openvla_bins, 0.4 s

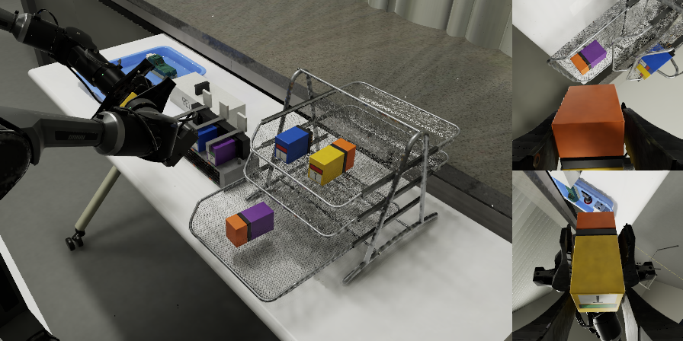R -219 -114 915, -35 -29 89, -66 75 -2, 36. L -205 -104 964, 72 67 -16, 68 -74 -4, 49. Camera 704, 1 -79 -61

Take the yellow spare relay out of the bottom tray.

128 128 128 128 128 128 52 128 128 128 128 128 128 50
